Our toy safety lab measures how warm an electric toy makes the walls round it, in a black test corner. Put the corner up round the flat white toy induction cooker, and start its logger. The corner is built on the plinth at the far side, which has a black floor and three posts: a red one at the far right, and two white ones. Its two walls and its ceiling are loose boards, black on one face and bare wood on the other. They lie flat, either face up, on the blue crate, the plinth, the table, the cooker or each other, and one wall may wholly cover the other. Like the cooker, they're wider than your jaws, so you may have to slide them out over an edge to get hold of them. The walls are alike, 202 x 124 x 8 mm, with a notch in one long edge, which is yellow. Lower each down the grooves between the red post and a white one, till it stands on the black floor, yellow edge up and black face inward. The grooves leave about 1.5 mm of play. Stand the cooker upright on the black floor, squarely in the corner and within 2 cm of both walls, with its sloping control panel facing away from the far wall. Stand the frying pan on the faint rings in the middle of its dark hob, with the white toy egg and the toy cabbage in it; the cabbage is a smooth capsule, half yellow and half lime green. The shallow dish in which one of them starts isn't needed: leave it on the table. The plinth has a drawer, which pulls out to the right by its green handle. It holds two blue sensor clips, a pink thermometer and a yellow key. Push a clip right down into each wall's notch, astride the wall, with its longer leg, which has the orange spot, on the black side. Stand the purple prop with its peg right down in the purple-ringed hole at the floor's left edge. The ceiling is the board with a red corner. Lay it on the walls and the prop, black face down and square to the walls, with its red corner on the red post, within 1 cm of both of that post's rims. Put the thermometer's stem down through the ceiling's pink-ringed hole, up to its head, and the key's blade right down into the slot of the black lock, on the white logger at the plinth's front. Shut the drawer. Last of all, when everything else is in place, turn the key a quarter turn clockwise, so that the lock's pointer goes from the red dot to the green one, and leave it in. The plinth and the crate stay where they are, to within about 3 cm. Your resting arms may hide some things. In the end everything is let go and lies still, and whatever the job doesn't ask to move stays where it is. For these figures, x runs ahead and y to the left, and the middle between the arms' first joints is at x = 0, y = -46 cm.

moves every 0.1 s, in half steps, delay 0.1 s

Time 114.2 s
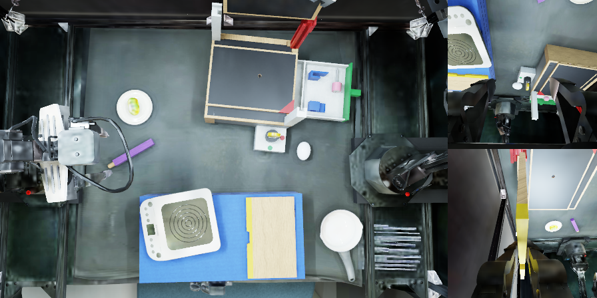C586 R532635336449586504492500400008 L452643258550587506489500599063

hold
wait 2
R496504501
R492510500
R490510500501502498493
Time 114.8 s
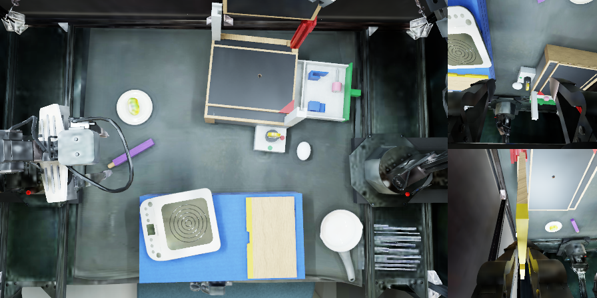C586 R531635337449586504491499400008 L452643258550587506489500599063

R489512498
R486512495499500496493
R484510494499498496493
R485506495
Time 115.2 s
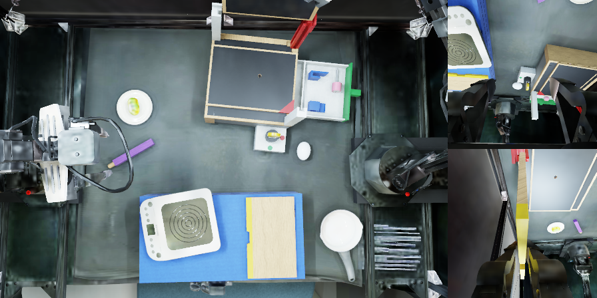C586 R531637338451587505490499401008 L452643258550587506489500599063

R485504497501498496493
R485502499
R484502500501498496493
R481500498
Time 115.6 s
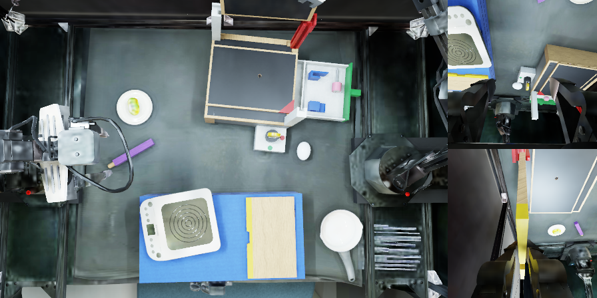C586 R530639338453588504489499401008 L452643258550587506489500599063

R480500494500496498493
R482498492
R484498492
R483498490
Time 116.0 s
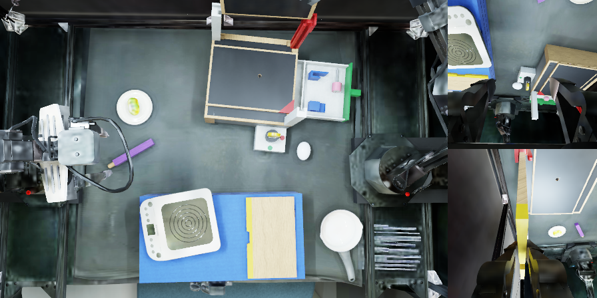C586 R529639339455589504489499401008 L452643258550587506489500599063

R483498490
R483498490
R484500492
R486500491
R486500491
R486500491
R486500491
R486502493
R488502493
R487500491
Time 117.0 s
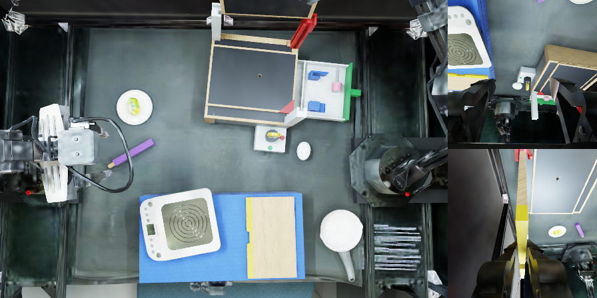C586 R529639339455589504490499401008 L452643258550587506489500599063

R487500491
R487500491
R488500493
R488500493
R490502492
R490502492
R492500494
R492500494
R492500494
R492500494
R492500494
R492500494
R492500494
R492500494
R492500494
R502498491
R512494491
R510486491
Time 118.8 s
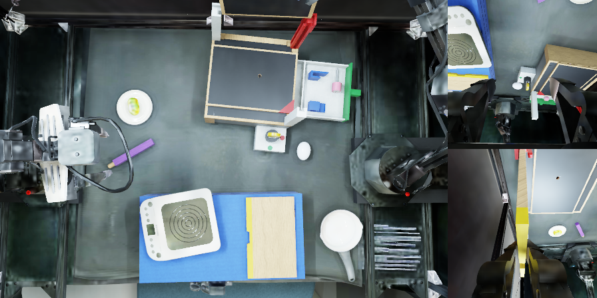C586 R528639339455589504490499401008 L452643258550587506489500599063

R510476491
R509468494
R512464499
R513464501
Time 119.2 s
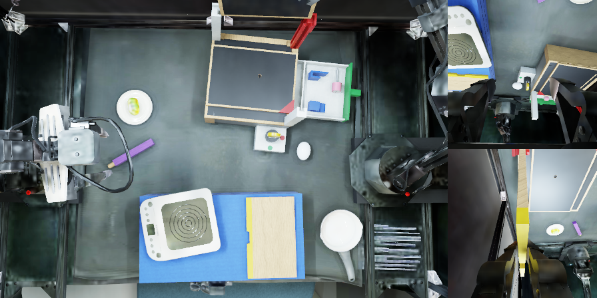C586 R528636338454589503491499400008 L452643258550587506489500599063

R515470503
R518478506
R521488509
R521494511
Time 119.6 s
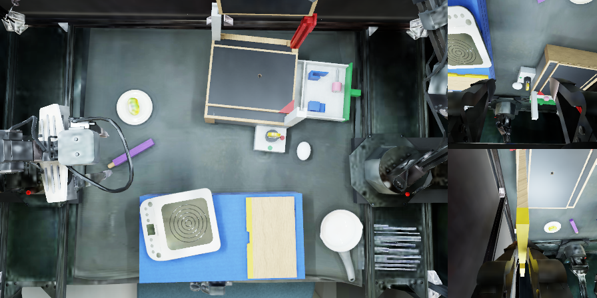C586 R527632336453588502493499400008 L452643258550587506489500599063

R519494510
R519494512
R521494511
R519496510
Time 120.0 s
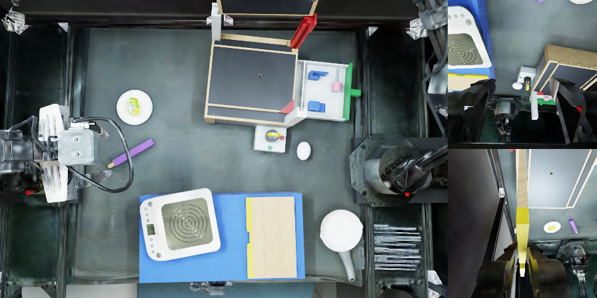C586 R527632336454589502493499400008 L452643258550587506489500599063

R515498511
R512496507
R507498502
R502498500
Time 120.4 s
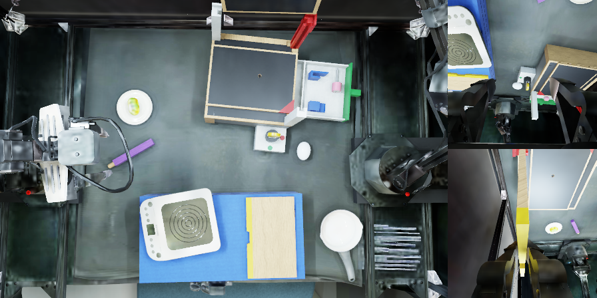C586 R529632338454589503491499400008 L452643258550587506489500599063

R501496498
R501496498
R501496498
R501496498
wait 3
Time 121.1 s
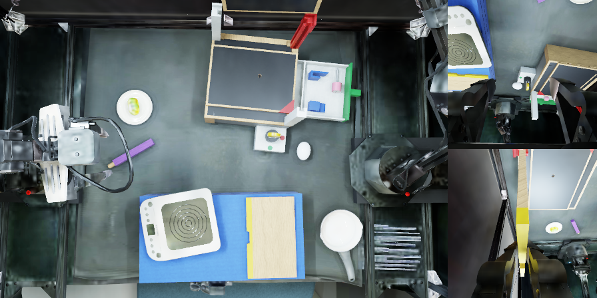C586 R529632337454589503491499400008 L452643258550587506489500599063

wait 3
R502506500501500504493
R504510499502500510493
R504512499501500512493
R506512499501500512493
R503516497501500512493
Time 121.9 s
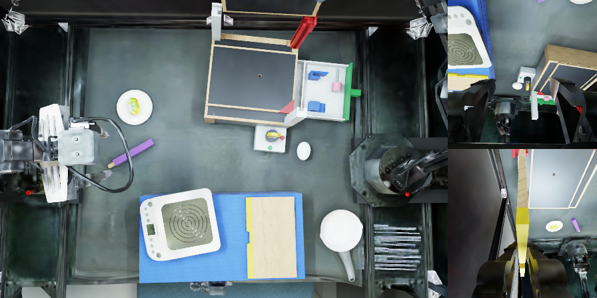C586 R530633337450587504491500400008 L452643258550587506489500599063

R503516495501500512493
R501512496500500508493
R500504498
hold
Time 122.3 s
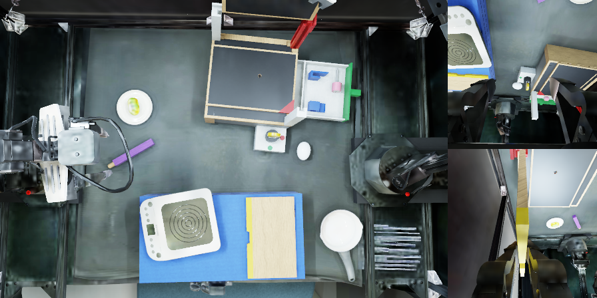C586 R531635337445584505490500400008 L452643258550587506489500599063

R496502499
hold
hold
R498504500
hold
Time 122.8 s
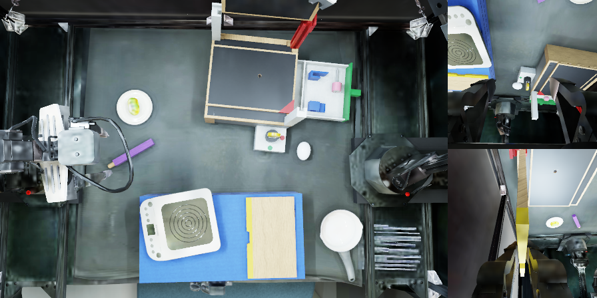C586 R531635337445583505491500400008 L452643258550587506489500599063

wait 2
R498504500
R498508499499500496493
R496510499
R492512500
R487512499499500494493
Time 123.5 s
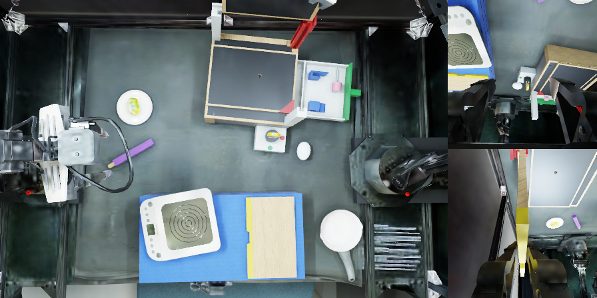C586 R531636337445584505491500400008 L452643258550587506489500599063

R485512499499500494493
R481510498499498494493
R482510500
R482510500499498494493
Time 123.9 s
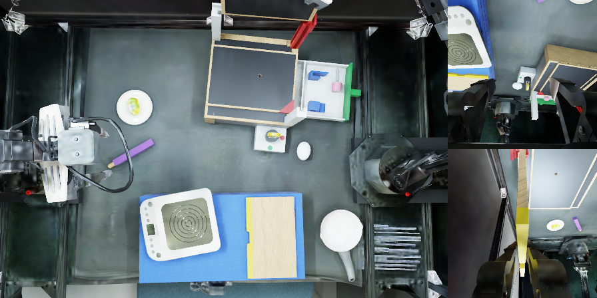C586 R530637337448585505490500400008 L452643258550587506489500599063

R482508502
R482506502499498494493
R482504500
R485504499
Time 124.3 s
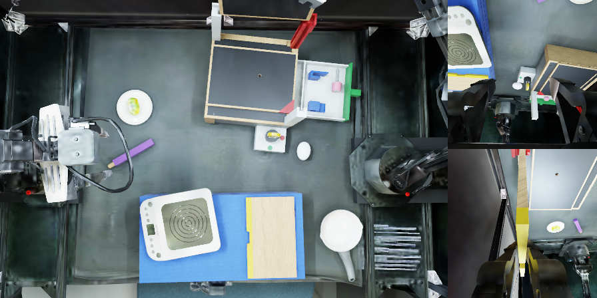C586 R528638338450586504491499400008 L452643258550587506489500599063

R489504498
R491502498
R491502498
R493500498
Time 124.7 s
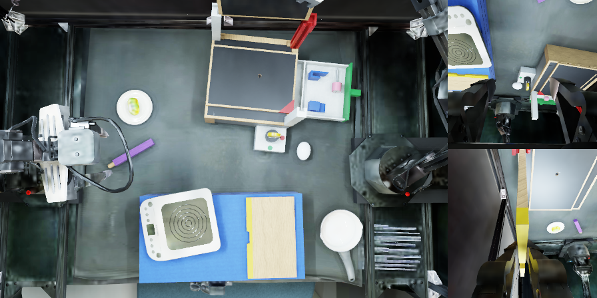C586 R528639338450587504491499400008 L452643258550587506489500599063

R496500499
R496502499
R495502497
hold
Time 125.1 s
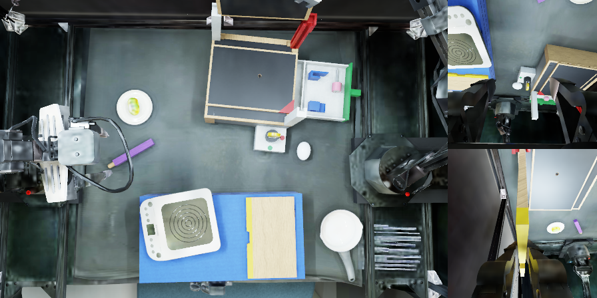C586 R527639338451587504491499400008 L452643258550587506489500599063

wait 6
R498504500501500504493
R498506500499500506493
R500506498500500508493
R504502499500500508493
R506504499500500508493
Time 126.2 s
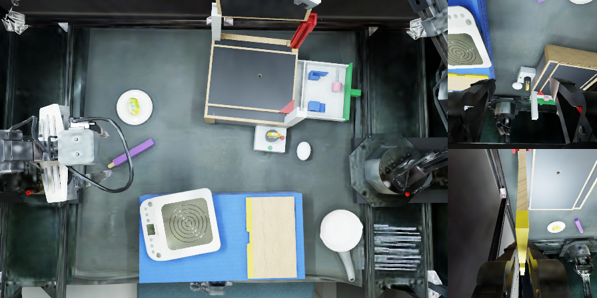C586 R527640338449586504491499400008 L452643258550587506489500599063

R506504499500500508493
R506504499500500508493
R506502499500500508493
R508506498500500508493
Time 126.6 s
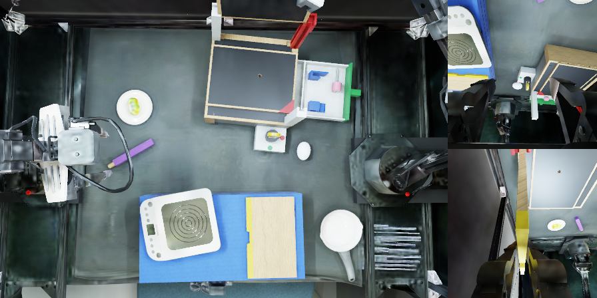C586 R528641338446584504491499400008 L452643258550587506489500599063

R510506498500500508493
R508502498499500506493
R506498499
R506496499
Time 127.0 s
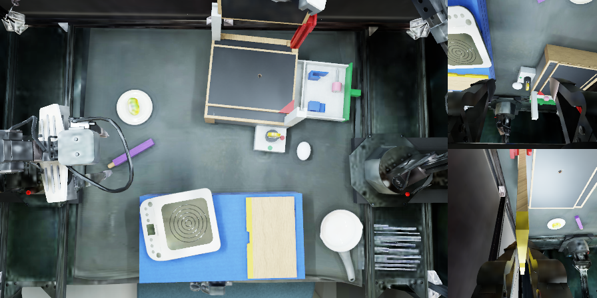C586 R528643338443582504491499400008 L452643258550587506489500599063

R503494497
R503494497
R503494497
R504494499
R504494499
R504494499
